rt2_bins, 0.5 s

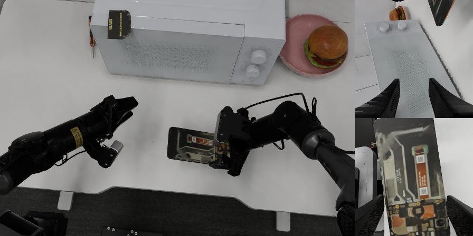R 237 -98 112, -7 55 -83, 98 -12 -17, 83. L 281 111 213, 64 -65 -41, -22 35 -91, 38. Camera 6 -22 942, 34 3 -94, 9 -100 0

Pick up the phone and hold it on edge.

0 124 125 128 128 128 125 73 107 110 111 141 130 90 158
